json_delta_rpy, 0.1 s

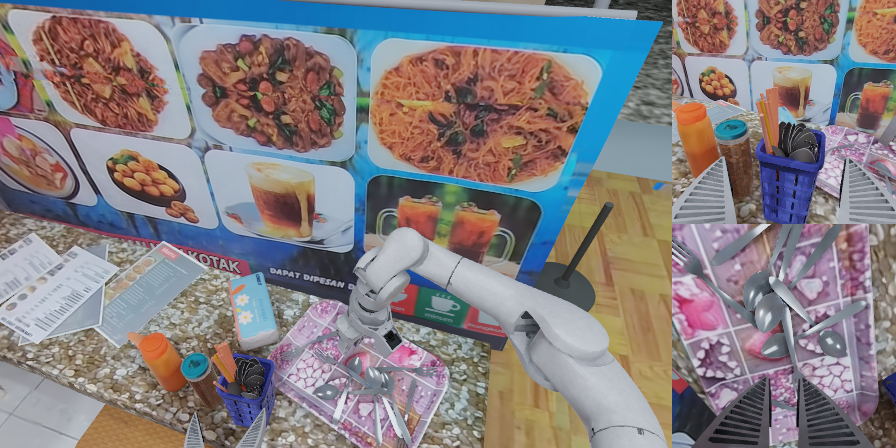R 529 33 111, 14 18 -97, -65 76 5, 29. L 336 270 199, 93 3 -37, 4 -100 1, 119. Camera 20 46 1029, 71 1 -70, -1 -100 -3

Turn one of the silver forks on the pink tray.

{"right": {"position": {"x": 3.1, "y": 4.4, "z": -6.0}, "rotation": {"roll": -0.4, "pitch": -0.4, "yaw": 2.8}, "grip": 0.23}}
